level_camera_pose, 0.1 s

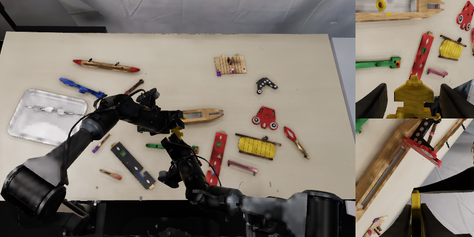R 7 765 212, -29 53 80, -64 -73 25, 8. L 2 766 252, 63 77 2, 77 -63 9, 50. Camera 933, 2 94 34, 100 -2 0
R502691303471553580436427525008 L501691313563577502577437509050

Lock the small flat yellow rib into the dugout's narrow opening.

R502691303471553580436427525000 L498689313563577502577437509051
